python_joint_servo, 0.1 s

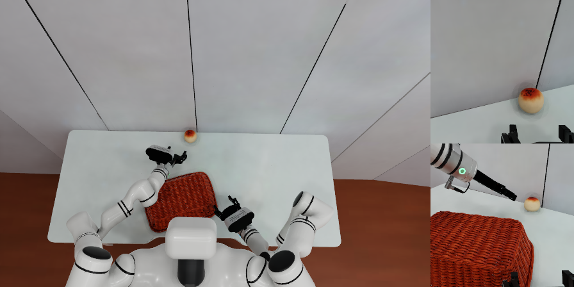R joints 48 95 -34 117 -43 -87 -52, 256 -95 113, 66 44 -60, 55 -83 0, 62. L joints -25 -107 130 87 2 -47 -52, 473 104 102, 72 -20 -66, -27 -96 -1, 62. Camera -12 -43 1368, 38 -1 -92, 2 -100 2
right.servo_j([0.843, 1.657, -0.601, 2.041, -0.752, -1.527, -0.916])
right.gripper.move(0.062)
left.servo_j([-0.431, -1.876, 2.267, 1.521, 0.036, -0.823, -0.903])
left.gripper.move(0.062)

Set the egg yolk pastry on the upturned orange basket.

left.servo_j([-0.542, -1.927, 2.240, 1.319, 0.012, -0.716, -0.905])
